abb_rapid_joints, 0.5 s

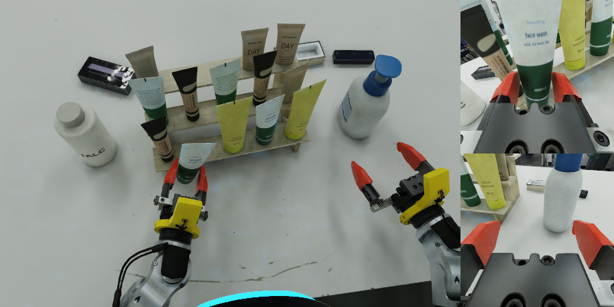R joints 11 -32 -24 -15 36 18 29, 293 -261 89, 95 27 -18, 27 -96 -1, 87. L joints -11 32 -34 -39 -12 34 29, 310 61 96, 97 -23 -6, -24 -92 -30, 37. Camera 83 20 639, 41 -5 -91, -12 -99 0
T_ROB_R: MoveAbsJ [10.8,-32.2,-23.6,-15.1,36.0,17.6,29.4], vmax, fine, tool0;
T_ROB_R: g_MoveTo 86.6;
T_ROB_L: MoveAbsJ [-11.0,32.1,-33.8,-38.5,-12.5,34.0,28.8], vmax, fine, tool0;
T_ROB_L: g_MoveTo 37.1;

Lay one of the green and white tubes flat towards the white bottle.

T_ROB_L: MoveAbsJ [-2.5,69.6,-18.4,-28.3,-15.3,6.9,-5.3], vmax, fine, tool0;
T_ROB_L: g_MoveTo 25.9;
